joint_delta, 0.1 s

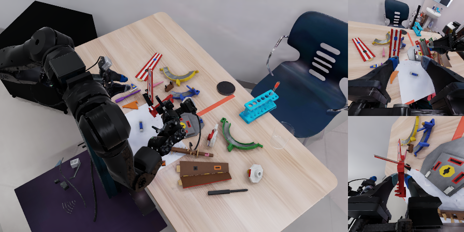R joints 7 13 -25 81 65 8 -45, 289 32 136, 36 81 -46, 23 -56 -79, 14. L joints 50 -39 3 110 -40 -7 -16, 209 168 179, 88 -36 -31, -28 -92 27, 53. Camera -98 -572 1094, 33 47 -82, 83 -56 1

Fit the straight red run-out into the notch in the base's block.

R481487519502523492517486 L455557569502526531518499
